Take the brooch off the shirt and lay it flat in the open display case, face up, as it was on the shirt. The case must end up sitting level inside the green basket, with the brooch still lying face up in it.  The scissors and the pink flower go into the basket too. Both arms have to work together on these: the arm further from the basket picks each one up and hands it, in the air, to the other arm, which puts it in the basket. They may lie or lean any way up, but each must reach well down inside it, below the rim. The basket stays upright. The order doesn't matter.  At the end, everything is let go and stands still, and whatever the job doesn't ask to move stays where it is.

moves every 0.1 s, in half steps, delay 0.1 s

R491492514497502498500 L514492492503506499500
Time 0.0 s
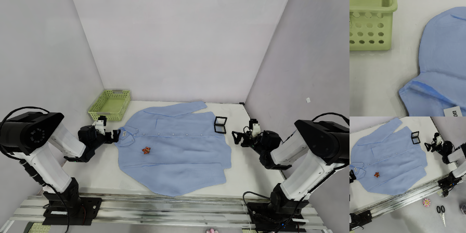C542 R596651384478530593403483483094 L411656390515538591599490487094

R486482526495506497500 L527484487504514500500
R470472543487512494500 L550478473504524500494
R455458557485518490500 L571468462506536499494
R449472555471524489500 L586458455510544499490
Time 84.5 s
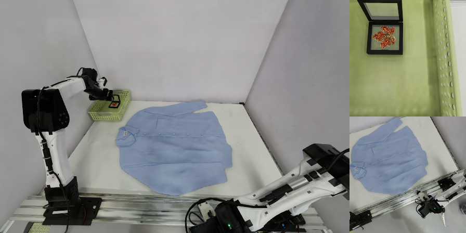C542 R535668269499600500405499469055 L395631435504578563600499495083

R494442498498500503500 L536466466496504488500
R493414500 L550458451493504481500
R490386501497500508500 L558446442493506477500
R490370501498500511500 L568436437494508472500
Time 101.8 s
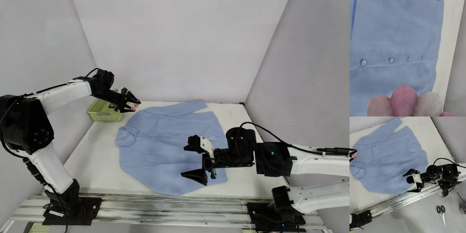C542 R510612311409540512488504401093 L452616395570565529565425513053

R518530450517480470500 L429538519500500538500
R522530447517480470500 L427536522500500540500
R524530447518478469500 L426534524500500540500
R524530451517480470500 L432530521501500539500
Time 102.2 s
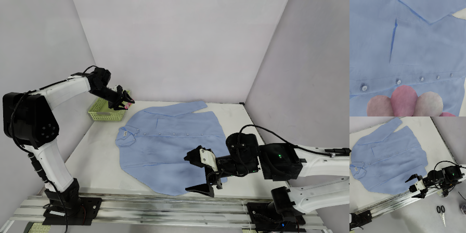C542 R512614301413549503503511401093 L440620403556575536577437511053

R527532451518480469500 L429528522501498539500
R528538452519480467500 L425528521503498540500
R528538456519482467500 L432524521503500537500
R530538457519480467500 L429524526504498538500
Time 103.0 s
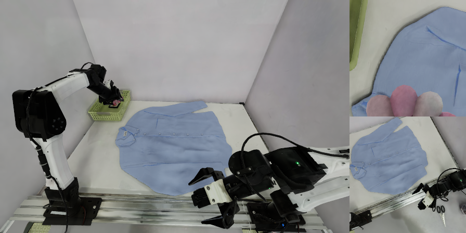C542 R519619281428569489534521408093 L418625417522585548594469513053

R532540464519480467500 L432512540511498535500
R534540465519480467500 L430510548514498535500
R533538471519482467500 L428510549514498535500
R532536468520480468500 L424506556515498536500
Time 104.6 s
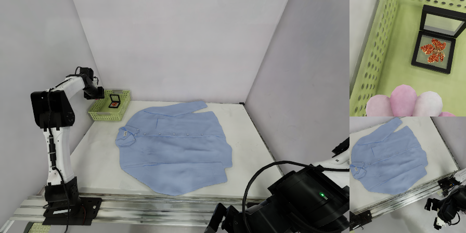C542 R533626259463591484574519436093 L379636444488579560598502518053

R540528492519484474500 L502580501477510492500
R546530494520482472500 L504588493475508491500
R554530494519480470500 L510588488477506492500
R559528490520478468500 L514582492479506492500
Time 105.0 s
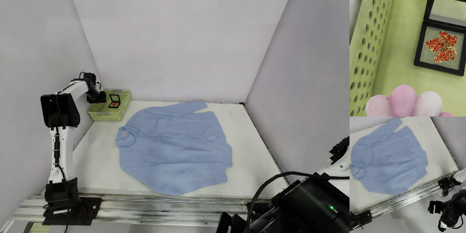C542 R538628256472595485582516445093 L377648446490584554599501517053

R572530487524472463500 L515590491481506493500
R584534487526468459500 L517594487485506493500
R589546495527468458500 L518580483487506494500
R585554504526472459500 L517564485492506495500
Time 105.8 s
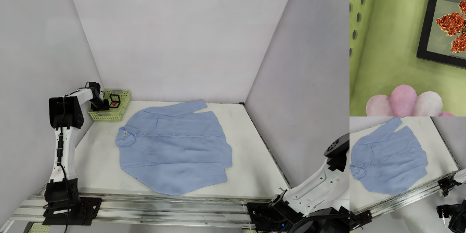C542 R554635250494600494595504469093 L377664447490586549599501517053

R531552518513496480500 L517526485492506495500
R524548515511498483500 L517524485492506495500
R520544510510498485500 L517524485492506495500
R518542509509498486500 L518524483492506495500
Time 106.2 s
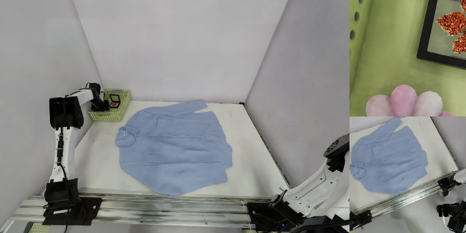C542 R555639251498600496595501470093 L377664447490586550599501517053

R518538509509498486500 L518524483492506495500
R514534511509498489500 L516524482490506494500
R509528513510500492500 L517524480490506494500
R510526514510500492500 L516522482490506494500
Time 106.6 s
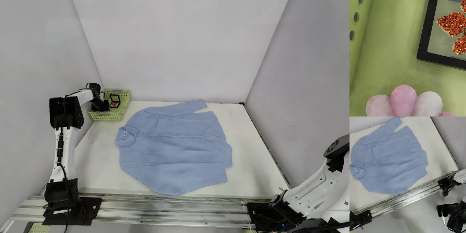C542 R555641250497600495595502470093 L377664447490586550599501517053

R512524515511500490500 L516522482490506494500
R515524517512500489500 L516522482490506494500
R515524517512500489500 L516522482490506494500
R517524518512500489500 L516522482490506494500
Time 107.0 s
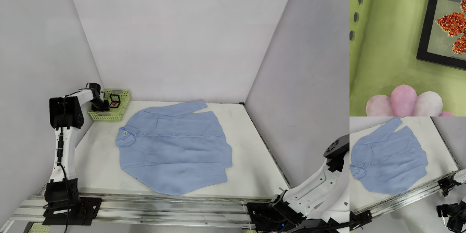C542 R554641249496600495595502470093 L377664447491586550599501516053

R517524518512500489500 L516522482489506495500
R517524518513500487500 L513520482490504496500
R517524518515500488500 L510518485492502497500
R517524518513500487500 L507512488
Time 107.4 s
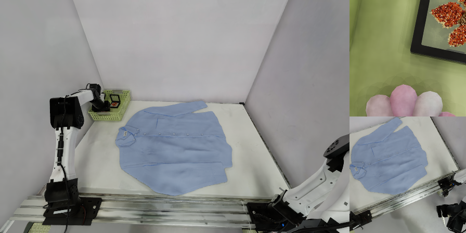C542 R554641249496600495596502471093 L378666446493587548599500515053

R517522518512500489500 L506510490
R516522520512500489500 L506508490
R516522520512500489500 L505506492
R516522520512500489500 L505506492
R516522520512500489500 L505506492
R516522520512500489500 L505504492
R516520520512500489500 L505506492
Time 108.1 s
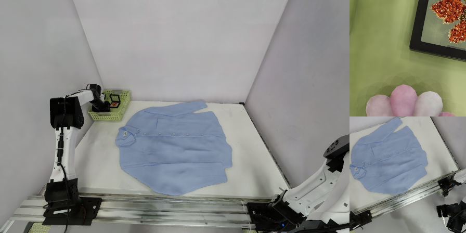C542 R555642250497600496596501471093 L378667446493588548599500514053

R514514516510500492500 L505506492
R509506513508500495500 L505504492
R508502510505500496500 L506504494
R508502510505500496500 L506504494
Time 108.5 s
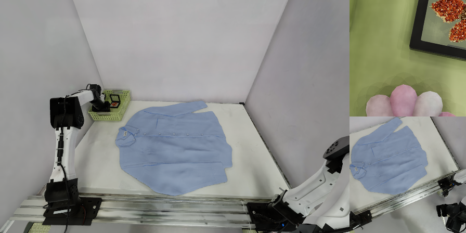C542 R556644250500600498596500471093 L378667446493588548599500514053

R508502510505500496500 L506504494
R508502510505502496500 L506504494
R506502509505502496500 L506504494
R506502509 L504504493
R505502508 L504504493
R505502508 L505502496
R505502508 L505502496
R503502507 L505502496
R503500507 L504500498
R503502507 L504500498
R503500507 L504500498
R503500507 L504500498
R503500507 L504500498
R503500507 L504500498
R503500507 L504500498
R503500507
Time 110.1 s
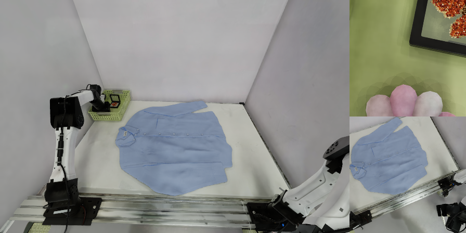C542 R556644251501600499596499471093 L379667445494588547599500514053

R502500504
hold
hold
hold
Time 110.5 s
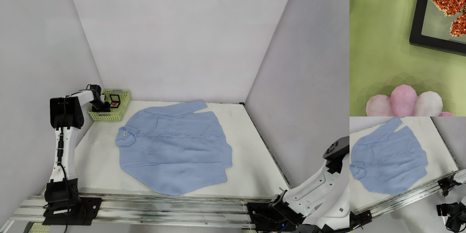C542 R557644251501600499596499471093 L379668445494588546599500514053

L500498500500500500522
L500498500500500500522
L500496500500500500516
hold
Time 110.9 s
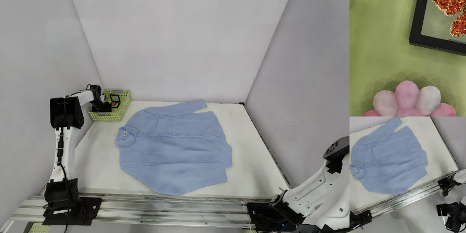C542 R557644251501600500596499471093 L379668445494588546599500514074

hold
hold
R498510496 L500466500504500500500
R498520492 L498436499506500502500
R498530489 L499408497511500502500
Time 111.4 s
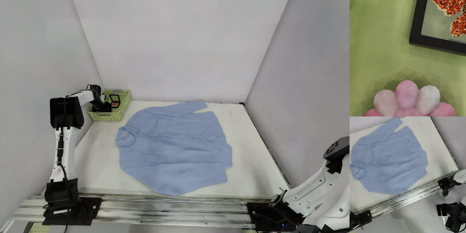C542 R557645252502600500595498470093 L379668445494589546599500514074

R497544482 L501380491511500502500
R494552472 L501356491515500502500
R491558466496498507500 L500346488515500502500
R489544469494498506500 L499374494515502502500
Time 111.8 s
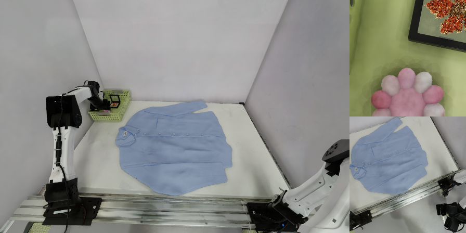C542 R558652250505600503595496471093 L379656442494588547599500514074

R486538474493500507500 L513382491518506502500
R486534477493500507500 L528386489519510503500
R488540481494500506500 L540380482522514502500
R492536483494500506500 L532388487524512503500
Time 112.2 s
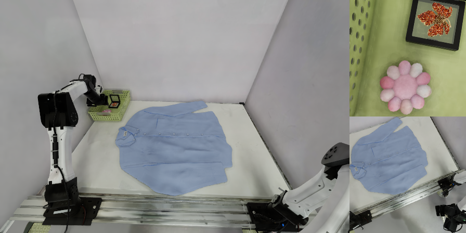C542 R558659249504600503595497470093 L381644438495586550599499512074

R492532483494498506500 L547390489528518504500
R489528484493498507500 L554398494531520503500
R489526484494498506500 L556404493533522504500
R492534486495498504500 L552402500534522503500
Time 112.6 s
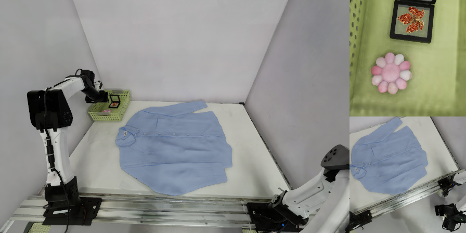C542 R558663248503600502595497470093 L388636433499584554600499505074

R491536487495498504500 L543402506536518504500
R493528489495498504500 L527416513531514503500
R491520487494498506500 L513448517522508502500
R491510485494498506500 L502472520516504501500
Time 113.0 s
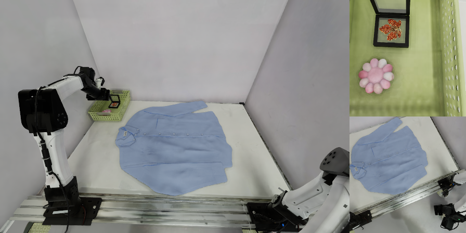C542 R558667248504600502595497470093 L393629432502579561600499497074

R492508486494498506500 L497488519511502502500
R495508490495498504500 L495494518509502501500
R496508491 L495498518508502503500
R496510491 L495504518506500502500
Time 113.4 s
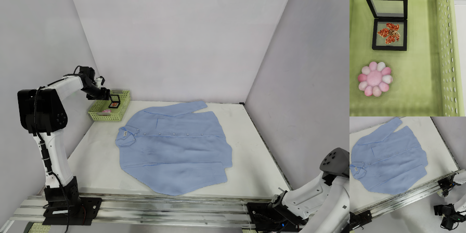C542 R557667248503600502595498470093 L393629432503579562600499497074

R496512491 L494510520
R496512491 L493514519504500500500
R496512491 L493516519
R496512491496498502494 L495512518
R496512491496498502494 L495506518
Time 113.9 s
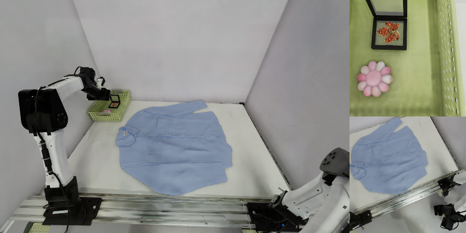C542 R557668248502600502596499471089 L393630433503579561600499497074

R496512491496500502487 L495502518506500502500
R498510492494500501487 L495502518506500502500
R498510492497500501487 L495502518506500502500
R500510493497500501487 L495502518506500502500
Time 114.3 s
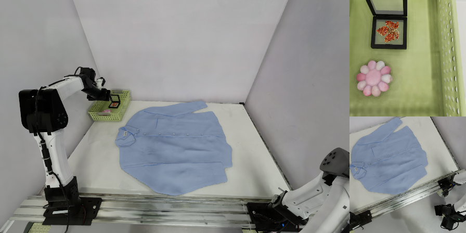C542 R557668248501600502596499471075 L393630433503579561600499497074

R502510494497500501487 L495502518506500502500
R502508494497500501487 L495502518
R502508494498498499487 L496498514
R502508494498498499487 L496492510
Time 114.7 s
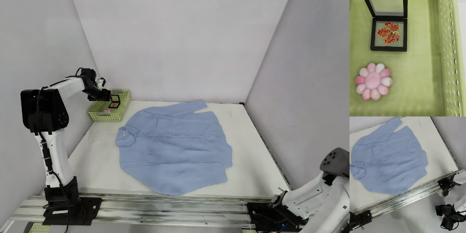C542 R556668247501600501596499470064 L393632434503579561600499497074

R502508494498498499494 L497488505
R500508496498498499494 L497488505
R500508496498498499494 L497488505
R500508496498498499504 L496490502
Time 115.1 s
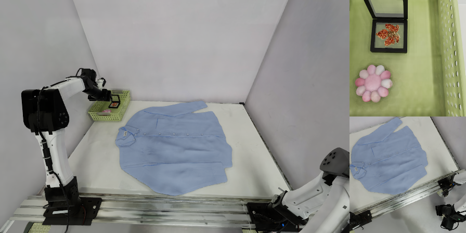C542 R556668247501600501596499470064 L393632435503578562600499496074

R500508496 L496490502
R500508496 L498490503
R500508496 L496490502
R500508496 L496490502
R500508496 L496490502
R500508496 L496490502
R500508496 L496490502
R500508496 L496490502
R500508496 L496490502
R500508496 L496490502
R500508496 L496490502
R497480493496498502500 L496490502
R493450489495498504500 L498490503
R493450489495498504500 L498490503
R489420488492500505500 L496490502
R489400491490502508500 L496490502
R492380495489502507500 L496490502
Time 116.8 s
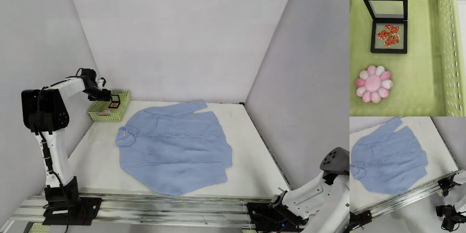C542 R555662246501600501596500470064 L393632435503578562600499496074

R495396497490502505500 L496492502
R492400509489508502500 L498492503
R489402517486512500500 L499490502
R483392523482516503500 L499492502
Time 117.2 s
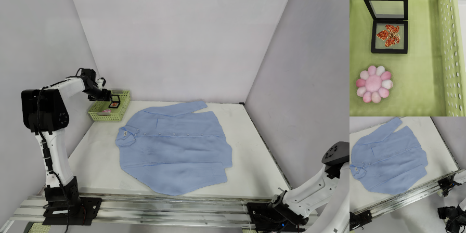C542 R553650246498600497595501468064 L393632435503578562600499496074

R464390522470520510500 L499492502
R456396522463522514500 L499492502
R463422517467518510500 L499492502
R458426514465516514500 L499492502
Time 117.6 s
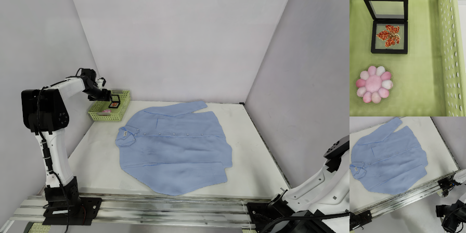C542 R547639251492599486589501454064 L393632435503578562600499496074

R450422511463518517500 L499492502
R456428505465514518500 L499492502
R441418510461518525500 L499492502
R434414510457518530500 L499492502
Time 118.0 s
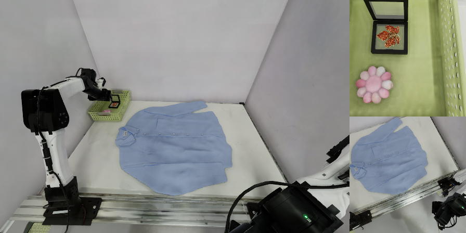C542 R541634255488597477583497444064 L393632435503578562600499496074

R444424502462512526500 L499494502
R438428513460516529500 L498496499
R437432514459516531500 L498496499
R435440528455522530500 L498496499
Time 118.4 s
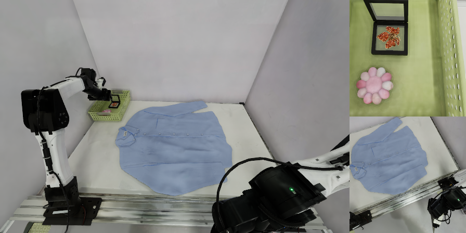C542 R534630259479592466576493435064 L393631435503578563600499496074

R436448538453526529500 L498496499
R444456540454524528500 L498496499
R442454539453524529500
R440452542452526531500 L517476487504502493500
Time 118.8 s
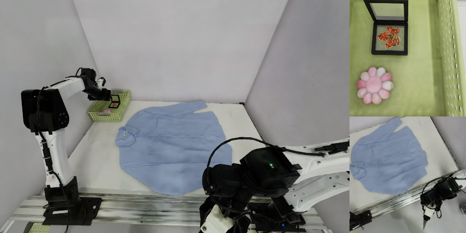C542 R525629269465582455562485423064 L393631435503578563600499496074

R439450544451526533500 L538458474509504486500
R452450527462516530500 L539458472509504486500
R457450523465514530500 L559452459508508479500
R460454522468512527500 L574454454510508473500
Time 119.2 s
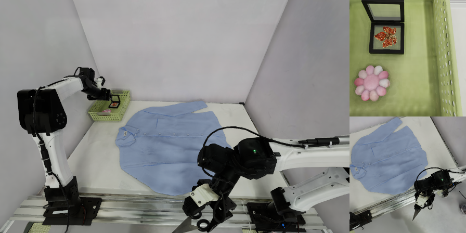C542 R520628276454573450553477418064 L394627433505576565600497495074

R459462531466514524500 L587468444507510467500
R459462543466518524500 L600478436503512462500
R459462543466516524500 L606478437502512459500
R462462542468516525500 L603482438502512456500
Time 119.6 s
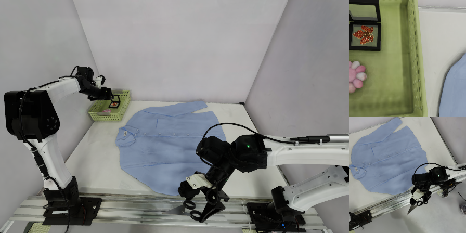C542 R516628283445564447544469416064 L405623424518572567598484491074

R470460526473510523500 L579488453501508465500
R471458527475510524500 L580490452501508465500
R471456531474512526500 L582490450500510462500
R469456545472514525500 L595494437498512458500
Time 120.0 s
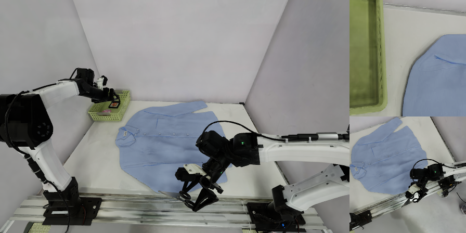C542 R513627288437556446538462416064 L414621418530568567595471487074

R475460536478510524500 L579490450498510466500
R475456536478510524500 L582484450501510465500
R476454537477510526500 L583486448500510462500
R477452547474514526500 L592494433498512458500
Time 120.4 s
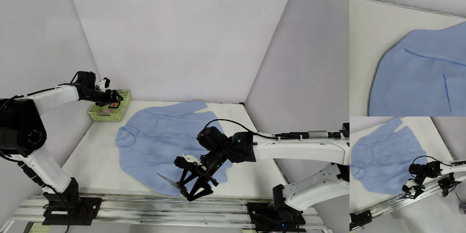C542 R510627295430548447532455417064 L423619411541562566589458483074

R482456540479510522500 L575492448498510466500
R482452540481510523500 L577484449500510467505
R483448541479510525500 L577484449499510464505
R484448551477514526500 L588492435497512460500
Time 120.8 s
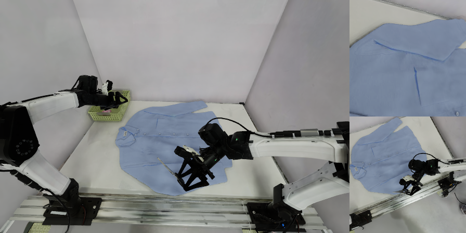C542 R508626302423540450525447419064 L433617404552555566582447480078

R488454542482510522500 L575494446497510467500
R487450544483510523500 L573486449498510466500
R488446545482510524500 L575484448499510464500
R489444555479512525500 L586488436497512460500
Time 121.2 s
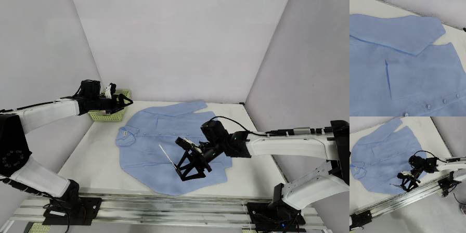C542 R506624310416531455519439423064 L444616396563545563572435476078

R494450546483510523500 L572492446497510467500
R494446546485510524500 L570484450498510466500
R498444548485510524500 L570482450499508464500
R499442558482514524500 L580488437497510460500
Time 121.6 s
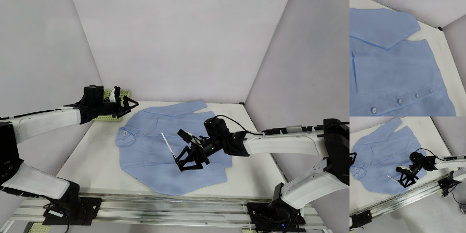C542 R505622316412523460515432428064 L452614390570537562562427473078

R501444569482518524500 L589484431499510457500
R503442570482518524500 L584478435500508455500
R504440569482518524500 L578474441500504455500
R503442547491512522500 L553478460500502467500
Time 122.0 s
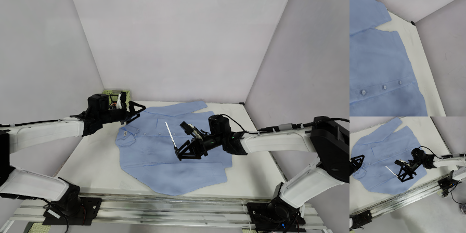C542 R505620327406515469510424436064 L466613379580523556546417469078

R508444548491512522500 L552478462500502467500
R509444553491514522500 L555482459498502466500
R512444567486520522500 L568492446496504462500
R511452554493516519500 L555500454495504471500
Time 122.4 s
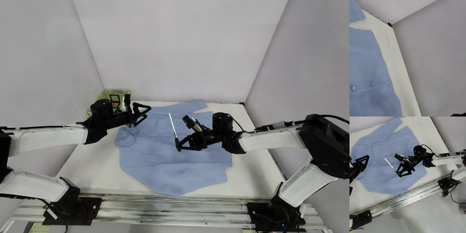C542 R506617336403506477508417444064 L477609371585509552530411466078

R512440560493518522500 L553500460495502471505
R511428569494520525500 L552500462496500469505
R511426576494522525500 L557504458494502468500
R516418591491526525500 L555506454494504472500
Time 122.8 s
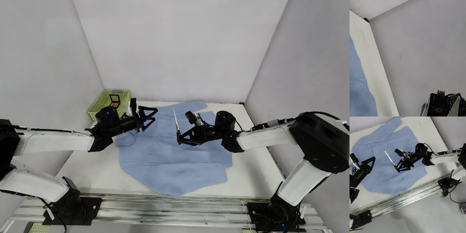C542 R507615343401501483507413451064 L485608366586499550519408465083

R514406597492528528500 L539500465496500473500
R515404588496526528500 L526494474497498479500
R499412584495526527500 L511506486494498487500
R485422576491526525500 L503520495492500495500
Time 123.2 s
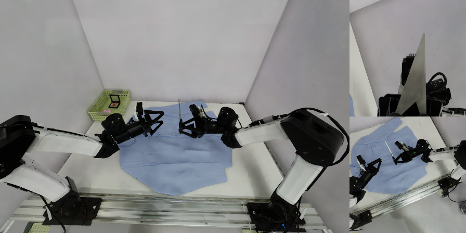C542 R508610356400493497508408461064 L491605362586489549509407464083

R482430562496520521500 L497526501491500499500
R475444543499516516500 L500530496490500501500
R470454526502510511500 L500532496492502502500
R466460516504506509500 L500530496492500502500
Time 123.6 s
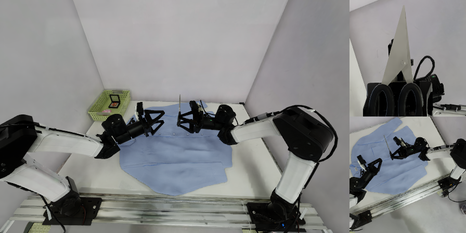C542 R504609362400491504508406467064 L491604362586488549507407465083

R468466513505506508500 L500530496492500502500
R483472513504506505500 L500532496491502504500
R492474509506506506500 L500532496492502502500
R498474506506504506500 L500532496491502504500
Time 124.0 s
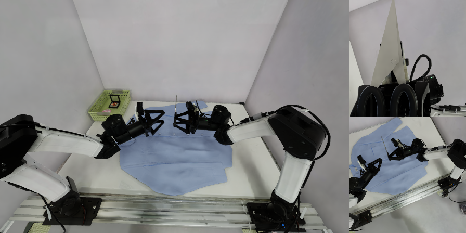C542 R502611362400492504506405471064 L491604362586488549507407465083

R500476504506504506500 L500532496491500504500
R502480501507504504500 L499532494491500504500
R503484499507504504500 L499532494491500504500
R503484499507504504500 L499532494491502504500
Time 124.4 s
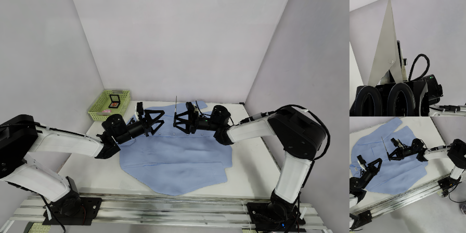C542 R502611362400493505506404472064 L491604362586488549507407465083

R502480501507502504500 L499532494491502504500
R500474500508502505500 L499532494491502504500
R499474502508502505500 L499532494491500504500
R499474502510502506500 L499532494491500504500
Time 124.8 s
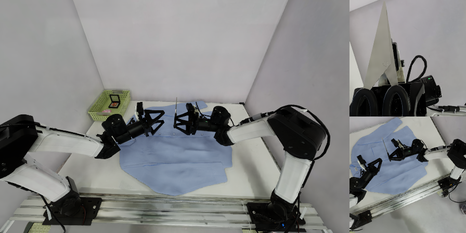C542 R502612362400493505505404473064 L491605362586488549507407465083

R499472502510502506500 L500528496493500503500
R499472502510502506500 L502522497494500501500
R500472500510502506500 L502522497
R500472500510502506500 L502522497494500501500
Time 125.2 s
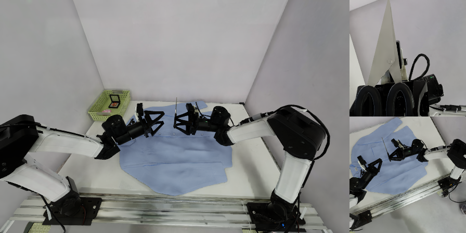C542 R502612362400494505505404473064 L491606362586489549508406466083

R500472500510502506500 L500520496
R500472500510502506500 L500520496
R500472500510502506500 L500518496
R500472500510502506500 L502514497
